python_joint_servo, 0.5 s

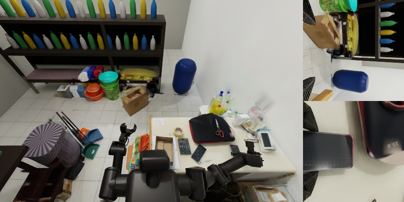R joints -26 -39 -63 -59 65 30 89, 299 -787 22, 50 -5 -86, -11 -99 -1, 77. L joints -2 9 1 -120 9 42 -5, 594 209 94, 95 -16 -26, -17 -99 1, 95. Camera -128 19 1186, 69 -2 -73, -1 -100 1
right.servo_j([-0.454, -0.679, -1.096, -1.031, 1.132, 0.520, 1.550])
right.gripper.move(0.077)
left.servo_j([-0.036, 0.158, 0.009, -2.100, 0.157, 0.740, -0.092])
left.gripper.move(0.095)

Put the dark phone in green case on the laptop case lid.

right.servo_j([-0.477, -0.715, -0.831, -1.347, 1.189, 0.863, 1.808])
right.gripper.move(0.060)
